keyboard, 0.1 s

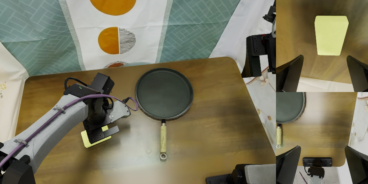R 344 447 300, -7 89 46, 99 1 14, 87. L -165 682 207, 2 100 4, 38 3 -92, 86. Camera 755, 0 89 46, 100 0 0

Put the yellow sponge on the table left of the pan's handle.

L> a1 f2 s1
